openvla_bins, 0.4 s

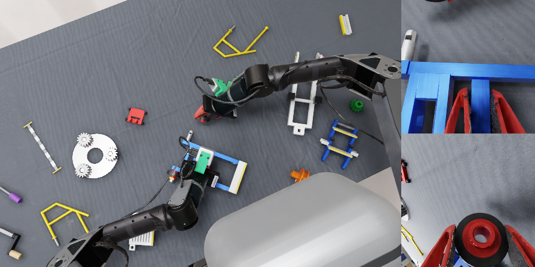R 11 -47 909, -57 33 75, 82 16 55, 44. L 13 80 905, 25 -47 85, 93 35 -9, 16. Camera 923, 0 -23 -97

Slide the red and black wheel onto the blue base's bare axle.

122 131 132 104 135 140 0 128 128 128 128 128 128 0
